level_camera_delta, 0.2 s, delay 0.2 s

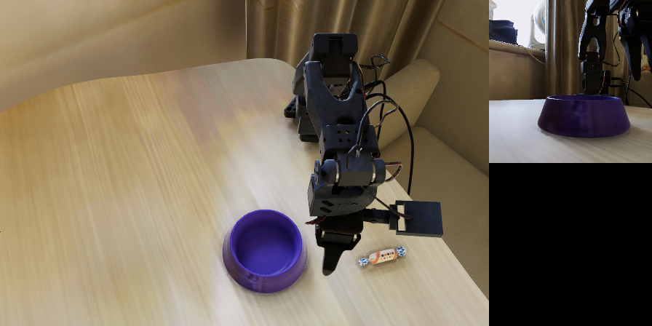R 105 480 196, 2 100 -2, 15 2 99, 43. Camera 553, 0 83 55, 100 0 0

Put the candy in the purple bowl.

R508502497501495500499
